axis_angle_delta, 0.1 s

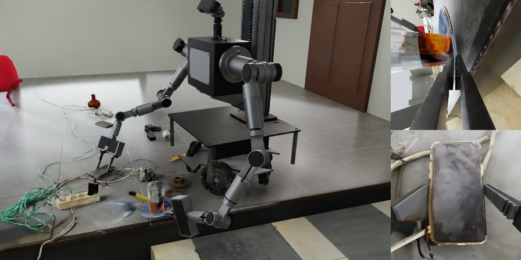R 603 -345 35, 44 24 -87, 48 -88 0, 77. L 433 223 35, 27 -88 -40, -12 38 -92, 2. Base. Camera 867 1489 914, -39 -86 -34, -91 41 0

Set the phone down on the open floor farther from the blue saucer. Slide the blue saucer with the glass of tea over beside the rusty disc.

right position: 0.1 -0.6 0.0; rotation: 0.44 0.88 0.21 0.1; gripper: 6.2
left position: -1.2 0.3 -0.1; rotation: -0.03 0.05 -1.00 1.6; gripper: 0.0
base: 0.0 0.0 0.0
